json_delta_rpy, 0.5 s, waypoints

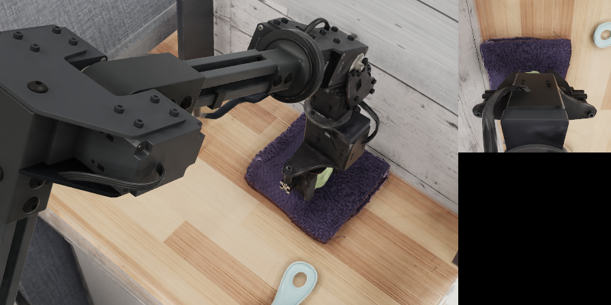R 378 9 27, -1 1 -100, -100 -1 1, 37. Camera 39 -194 600, 43 39 -81, 68 -74 0

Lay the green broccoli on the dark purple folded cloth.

{"arm": {"position": {"x": 0.0, "y": -0.5, "z": 0.0}, "grip": 0.89}}
